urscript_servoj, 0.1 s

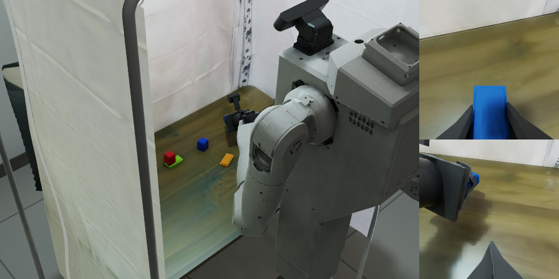R joints 32 -10 -2 122 -5 -28 9, 430 -232 95, 87 16 -47, 19 -98 0, 0. L joints 9 1 -44 -87 25 34 -35, 567 -155 56, 78 -22 -58, -28 -96 -1, 31. Camera -744 1103 1570, 56 -49 -66, -66 -75 0
servoj([0.5541, -0.1687, -0.0407, 2.1304, -0.0942, -0.4913, 0.1490]) # right
rq_move(255) # right
servoj([0.1532, 0.0189, -0.7743, -1.5264, 0.4423, 0.5943, -0.6063]) # left
rq_move(168) # left

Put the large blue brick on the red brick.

servoj([0.1526, 0.0194, -0.7707, -1.5344, 0.4460, 0.6075, -0.6097]) # left
rq_move(199) # left
